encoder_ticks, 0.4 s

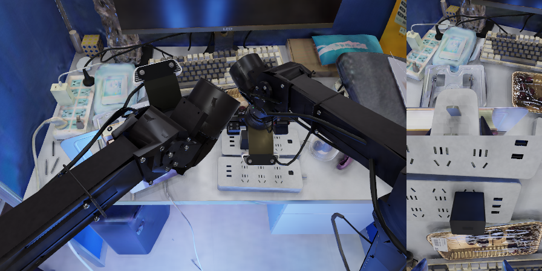R joints 17 103 89 -56 11 -152, 406 -198 137, 34 -7 -94, 19 98 -1, 60. L joints -55 111 111 -52 -57 -44, 384 7 285, 86 18 -48, 19 -98 -3, 28. Camera 12 -10 718, 56 -10 -82, -19 -98 -1
2243,3224,3060,1415,2174,321,60,1428,3314,3310,1457,1403,1542,28

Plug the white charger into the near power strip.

2243,3224,3060,1415,2174,321,61,1424,3317,3321,1443,1391,1534,0
